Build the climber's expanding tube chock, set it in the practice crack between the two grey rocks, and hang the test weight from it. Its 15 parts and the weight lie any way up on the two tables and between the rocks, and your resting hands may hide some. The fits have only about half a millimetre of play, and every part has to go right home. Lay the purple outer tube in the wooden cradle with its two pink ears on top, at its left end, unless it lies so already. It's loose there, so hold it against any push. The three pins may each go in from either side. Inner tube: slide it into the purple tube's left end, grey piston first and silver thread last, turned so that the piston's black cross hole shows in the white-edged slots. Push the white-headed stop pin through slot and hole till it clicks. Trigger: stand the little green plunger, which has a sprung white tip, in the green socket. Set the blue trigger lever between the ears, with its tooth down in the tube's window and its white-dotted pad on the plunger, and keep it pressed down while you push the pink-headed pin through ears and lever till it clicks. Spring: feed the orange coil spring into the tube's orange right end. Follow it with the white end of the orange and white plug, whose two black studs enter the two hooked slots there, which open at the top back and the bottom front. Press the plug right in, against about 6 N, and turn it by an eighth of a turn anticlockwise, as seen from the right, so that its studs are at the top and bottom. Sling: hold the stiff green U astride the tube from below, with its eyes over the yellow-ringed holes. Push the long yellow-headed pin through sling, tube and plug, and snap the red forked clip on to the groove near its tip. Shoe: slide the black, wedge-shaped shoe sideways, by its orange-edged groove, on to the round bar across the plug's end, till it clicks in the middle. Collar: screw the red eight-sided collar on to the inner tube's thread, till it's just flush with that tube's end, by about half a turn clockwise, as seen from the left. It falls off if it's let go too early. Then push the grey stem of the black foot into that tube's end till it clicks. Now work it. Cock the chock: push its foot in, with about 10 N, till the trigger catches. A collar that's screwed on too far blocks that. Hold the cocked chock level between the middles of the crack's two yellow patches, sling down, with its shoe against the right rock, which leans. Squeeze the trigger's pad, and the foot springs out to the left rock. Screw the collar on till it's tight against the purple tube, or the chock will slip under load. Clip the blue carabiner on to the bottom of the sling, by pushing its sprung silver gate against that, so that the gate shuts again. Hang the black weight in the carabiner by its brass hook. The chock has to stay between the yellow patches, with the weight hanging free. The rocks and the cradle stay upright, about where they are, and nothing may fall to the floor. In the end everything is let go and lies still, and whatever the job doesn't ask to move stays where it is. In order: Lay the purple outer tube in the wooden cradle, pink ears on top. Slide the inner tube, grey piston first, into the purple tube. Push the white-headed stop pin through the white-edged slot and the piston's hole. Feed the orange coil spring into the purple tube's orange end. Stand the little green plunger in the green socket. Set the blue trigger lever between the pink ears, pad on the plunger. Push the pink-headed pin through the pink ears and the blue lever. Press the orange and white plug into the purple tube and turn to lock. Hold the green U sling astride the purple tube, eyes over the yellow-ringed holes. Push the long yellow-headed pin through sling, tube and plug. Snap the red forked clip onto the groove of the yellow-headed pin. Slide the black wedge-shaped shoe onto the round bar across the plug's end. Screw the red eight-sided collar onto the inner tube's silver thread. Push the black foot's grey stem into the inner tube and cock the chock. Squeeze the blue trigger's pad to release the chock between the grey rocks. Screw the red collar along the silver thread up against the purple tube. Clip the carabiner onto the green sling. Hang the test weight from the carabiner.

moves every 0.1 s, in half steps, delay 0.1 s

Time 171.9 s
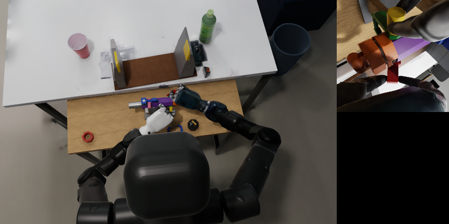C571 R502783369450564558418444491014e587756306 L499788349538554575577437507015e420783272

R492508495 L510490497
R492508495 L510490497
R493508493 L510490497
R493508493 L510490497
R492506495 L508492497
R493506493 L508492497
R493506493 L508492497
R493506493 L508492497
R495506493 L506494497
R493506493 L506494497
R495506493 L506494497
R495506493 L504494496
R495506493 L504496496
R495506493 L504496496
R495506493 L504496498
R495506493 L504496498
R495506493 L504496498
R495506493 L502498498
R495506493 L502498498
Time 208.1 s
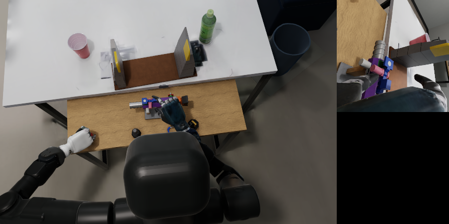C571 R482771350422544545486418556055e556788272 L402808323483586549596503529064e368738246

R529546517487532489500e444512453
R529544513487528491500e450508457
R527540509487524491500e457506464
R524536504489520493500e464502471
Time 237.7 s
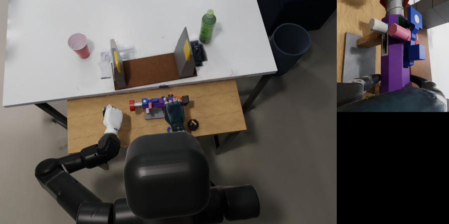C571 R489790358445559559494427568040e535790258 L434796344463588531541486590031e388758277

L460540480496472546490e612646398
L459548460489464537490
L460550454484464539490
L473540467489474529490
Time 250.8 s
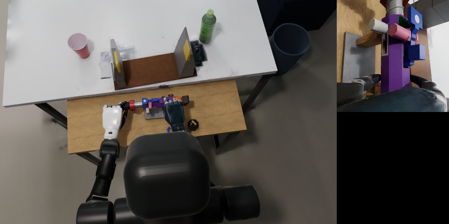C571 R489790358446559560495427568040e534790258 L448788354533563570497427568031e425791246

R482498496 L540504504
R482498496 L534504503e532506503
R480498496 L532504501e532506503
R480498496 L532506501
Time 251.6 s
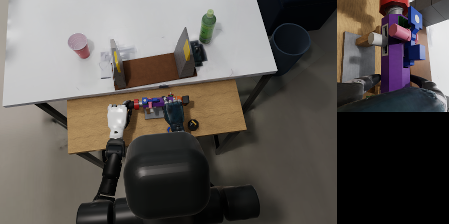C571 R489790359447559561496426568041e533790258 L453788355532563571496426567031e431792247

R476498496 L538504501
R476498494 L536504499498506498490
R476500494 L532504499498506498490e520502502
R478500494 L528506499498506500490
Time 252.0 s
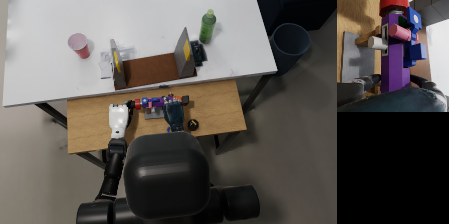C571 R489790359447559561496426568041e533790258 L454788355531563571496426567031e433792247

R478498494 L526506498498506498490
R476498494 L524506498498506498490
R476500494 L524504498498506498490
R476498494 L522504498498506498490
R478498494 L522506498498506498490
R478500494 L524504498498506498490
R476500494 L522504498498506498490
R476498494 L522506498498506498490
R478500494 L522504498498506498490
R478500494 L524504498498506498490
R476498494 L524506498498506498490
R476498494 L522504498498506498490
R474498494 L529504495498506498490
R472498493 L533504491498506498490
R472500493498494502490 L533504493498506498490
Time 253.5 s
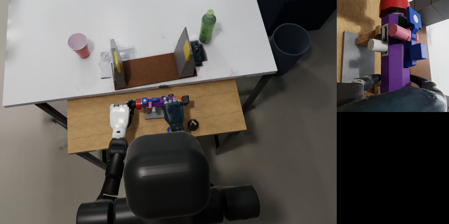C571 R489790359448559562496426567041e533790258 L455788355531563571496426567031e434792247

R472500493498494502490 L531506495498508498490
R472498493498494502490 L531506495498508498490
R472498493498494502490 L531506495498508498490
R472500493498494502490 L531506495498508498490
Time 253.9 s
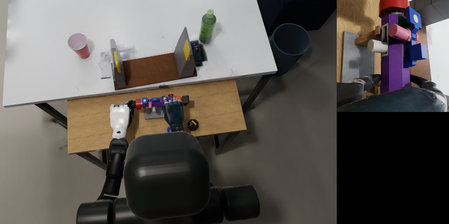C571 R489790359448559562497426568041e533790258 L455788355530563572495426567031e435792247

R472500493498494502490 L531506495498508498490
R472498493498492502490 L531506495498508498490
R472498493500492502490 L531506495498508498490
R472500493500492502490 L531506495498508498490
R472500493498492502490 L531506495498508498490
R472498493498492502490 L531506495498508498490
R472498493498492502490 L531506495498508498490
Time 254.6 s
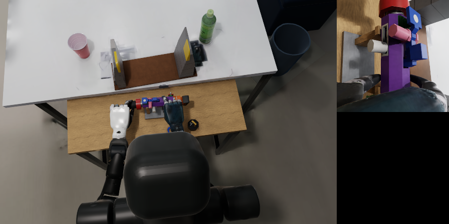C571 R489790359448559562497426567041e533790258 L455787355530563572495426567031e435792247

R472500493498492502490 L531506495498508498490
R472500493498492502490 L531506495498508498490
R472498493498492502490 L531506495498508498490
R470498493498492502490 L535504495498514504490
R466500493498492502490 L538502497495518508490
R466500493498492502490 L536506497495508506490
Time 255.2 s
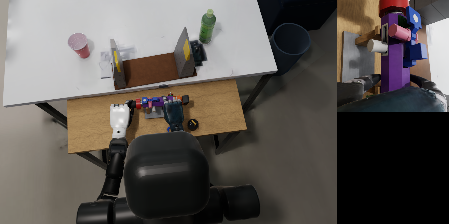C571 R489790359448559562497426568041e533790258 L455787355530564571497426568031e435792247

R468498493498492502490 L534510497498494500490
R469498491500492502490 L533514493499496488490
R469500491500492502490 L531516491500504478490
R469500491498492502490 L527512492499516486490e505500494
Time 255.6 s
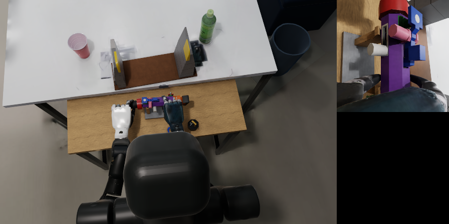C571 R489790359448559562497426567041e532790258 L456788355528563573493426567031e437793247

R469500491498492502490 L529506493496524496490e482498504
R468498493498492502490 L529504495496516502490
R470498493498492502490 L531506495495504508490
R470498493498492502490 L533506495
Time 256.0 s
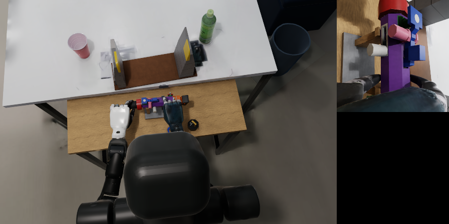C571 R488790359448559562497426567041e532790258 L456788355532563571495426567031e435793247

R470498493498492502490 L533504495498506498490
R471498491498492502490 L531506495498508498490
R471498491498492502490 L531506495498508498490
R471498491498492502490 L531506495498508498490
R471498491498492502490 L533506495498508498490
R470498493500492502490 L531506495498508498490
R471498491500492502490 L531506495498508498490
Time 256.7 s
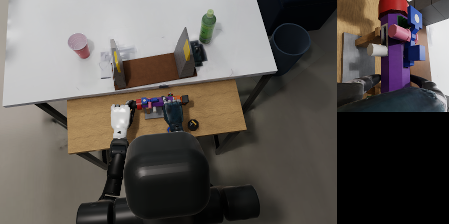C571 R488790359448559562497426568041e532790258 L456788355530563571495426567031e436793247

R471498491498492502490 L531506495498508498490
R471498491498492502490 L531506495498508498490
R471498491498492502490 L531506495498508498490
R471498491500492502490 L530506497498508498490
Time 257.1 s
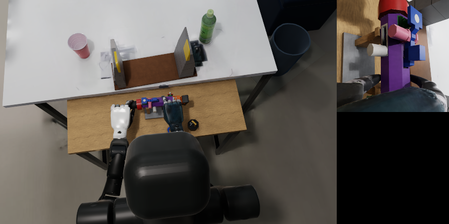C571 R488790359448559562497426568041e532790258 L456788355530563571495426567031e436793247

R470498493500492502490 L530506497498508498490
R481500492498492502490 L522506496498508498490
R487502493498492502490 L514504495498508498490
R493502493498492502490 L509504495498508498490
R497504494498494502490 L504502496500508500490
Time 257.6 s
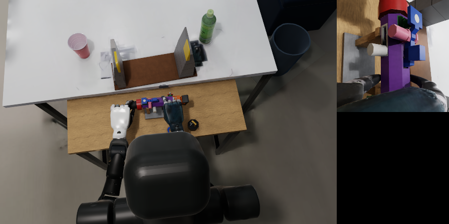C571 R488790359448559561496426568041e533790258 L456788355531563571496426568031e436793247

R498504496 L504502496500506500490
R502502496 L498504498
R506502499 L492504497
R504504498 L492504499
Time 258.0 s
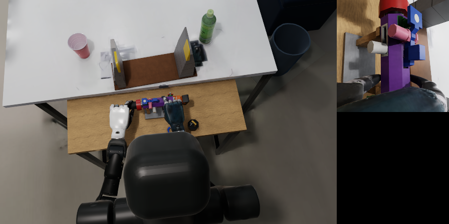C571 R489790359446559560495427568041e534790258 L455787354533563570497426567031e434792247

R502504498 L494504499
R502504498 L494504499
R502504498 L496504500
R502504498 L496504500
R502504498 L494506499
L494504499
L496504500
L498504502
L498502502
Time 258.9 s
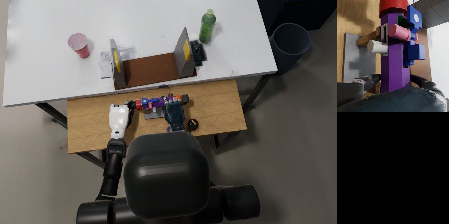C571 R489790358445559559495427568041e535790258 L455787354534563570498426567031e433792246

hold
L498502500498500500522
L498502500498500500522
L500500500500500500513
hold
L498500502
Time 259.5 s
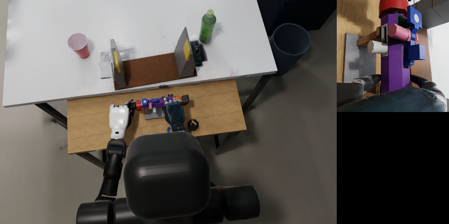C571 R489790358445559559495427568041e535790258 L456787354535563570498426567042e433792246

L498500500
L500500500
L502504498
L502506498
L502504498
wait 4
L499482484500504496500
L499464468503506492500
L516440453507514485500
L533432445510520477500
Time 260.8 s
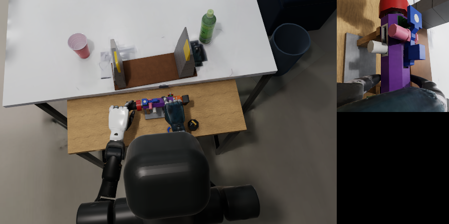C571 R489790358445559559495427568041e535790258 L457783350540560569497425566042e432792244

R499482506 L547430444510524473500
R501464512 L555434449511524469500
R500436522502500498490 L553436451509524467500
R501414530506500499490 L551436448507526466500
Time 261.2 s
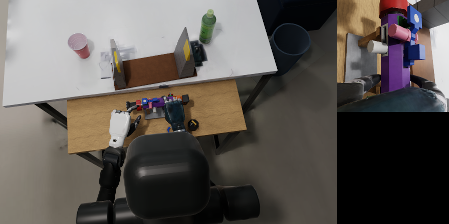C571 R489790358445563556493431572041e535790260 L466769340562545564491422562042e432792239

R500392542512498501490 L545436446505526466500
R501384550514496503490 L541438445505526466500
R497386554514496503490 L537438447503526464500
R495386558514496503490 L533438447501528464500
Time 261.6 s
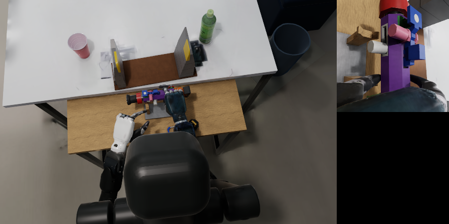C571 R490779365446566553491433574041e534789269 L474757330582524552483423561042e433792236

R493388558514496503490 L527438448497528462500
R493390556514496503490 L521440450495526461500
R492404543514496503490 L516440451493526461500
R491418533514496503490 L512440453492528459500
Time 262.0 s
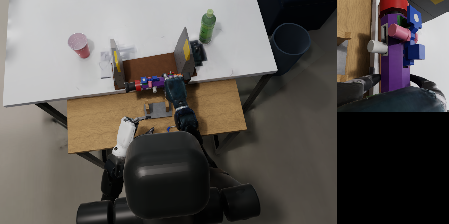C571 R490767374445565552490433573041e534785282 L479744320594499535475430567042e434792234

R492440519512498503490 L506442456490530459500
R493456509510500503490e485490513 L504444460488530459500
R496466504508500503490e486496505 L499446468486530459500
R496470502508500503490 L495446471484530458500
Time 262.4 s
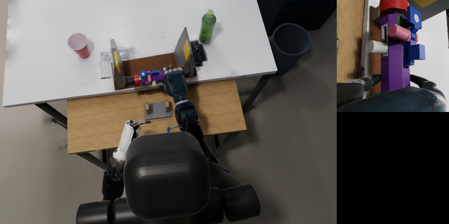C571 R490762377444564552489432572041e533782287 L480733312595472516471446579043e436793233

R494470499510498503490 L492452479478530458500
R496468502510500503490 L491456485476532458500
R496476502508500503490 L490464497471532461500
R498484500 L489468507469530463500
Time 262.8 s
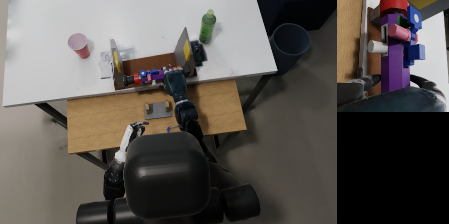C571 R489759378444563554490430571041e532782287 L478726309583445503478471593043e439793235

R500492500 L494476518467530467500
L498484524463530469500e441494551
L503494534460528474500e381482570
L517510536459530486500
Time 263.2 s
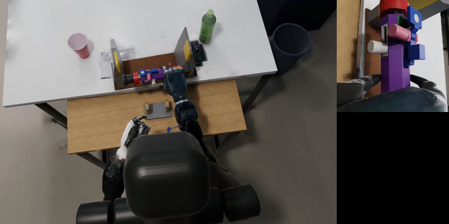C571 R489758378443562555490429570041e532782287 L476722314565424505495502600043e436793241

L520518542459528490500
L522520546457526492500e435470576
L521526552456522496500e445468577
L521528552458518498500
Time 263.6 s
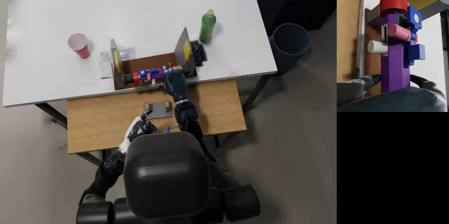C571 R489758378443561555490429570041e532782287 L480727323559422519516535592043e420788255

L517532554458514502500
L515536556455512504500e461460573
L509536561455508506500e453450578
L502538562457504508500
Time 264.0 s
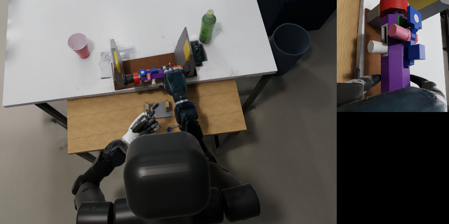C571 R489758378443561555490429570041e532782287 L484736333562431539526564572043e414782268

L494538562457500510500
L490540561457498512500e459434571
L478536562459494514500e451422572
L470536562458492520500
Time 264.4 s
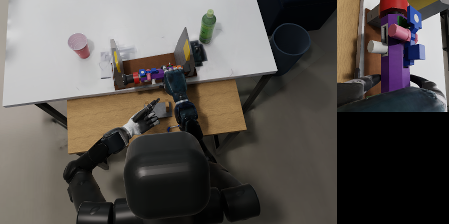C571 R489758378443561555490429570041e532782287 L484745343565449556524584549043e408774279

L458526560460486516500
L450516560463482513500
L441512555465480513500e441384553
L427506554468476517500e442370547
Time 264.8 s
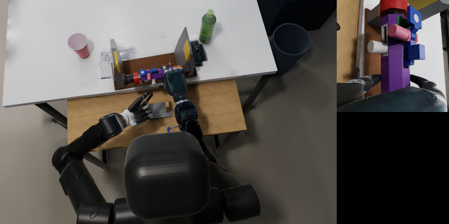C571 R489758378443561555490429570041e532782287 L476754354562480576511598517043e400758291

L438494543479480514500
L457486530487488509500
L483490512494494503500e489462511
L493494505e493478505
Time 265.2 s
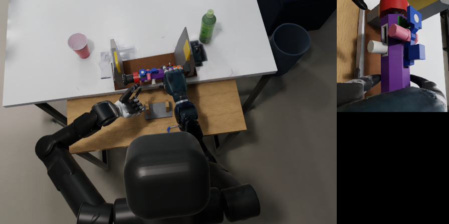C571 R489758378443561555490429570041e532782287 L466754361554497584502600502043e393742297

L498496502
hold
hold
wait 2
R499496512 L501498506500500500529
